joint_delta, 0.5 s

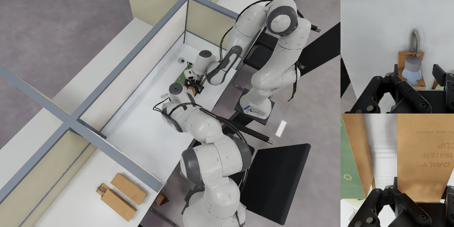R joints -47 21 55 -154 -16 169 -66, 400 -233 37, 1 24 -97, -100 7 1, 67. L joints -49 23 2 -120 -19 149 60, 408 -73 90, -2 -19 -98, 100 -5 -1, 66. Camera 223 363 1166, 19 -31 -93, -86 -52 0

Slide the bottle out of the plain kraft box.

R503496499501499498502499 L501525491518494513512500
